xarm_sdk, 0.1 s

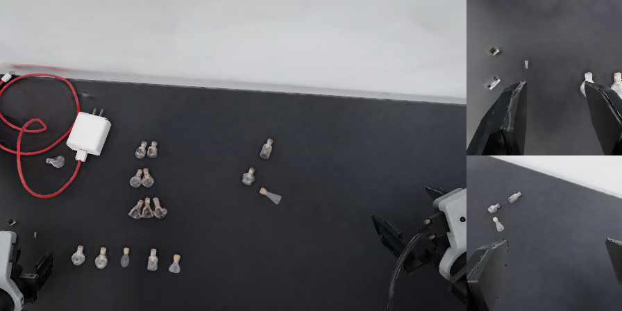R 268 -222 151, 67 48 -56, 52 -85 -9, 80. L 161 286 68, 62 1 -79, 3 -100 1, 45. Camera 135 -12 763, 28 3 -96, 10 -100 0
right.set_servo_cartesian([268.5, -222.0, 151.1, -170.6, -55.1, 24.0])
right.set_gripper_position(850)
left.set_servo_cartesian([161.2, 285.6, 67.9, 179.3, -38.0, 2.1])
left.set_gripper_position(476)

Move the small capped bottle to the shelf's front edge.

right.set_servo_cartesian([287.6, -164.3, 144.7, -167.3, -56.1, 31.6])
left.set_servo_cartesian([161.2, 285.6, 67.9, 179.3, -38.1, 2.1])
left.set_gripper_position(483)
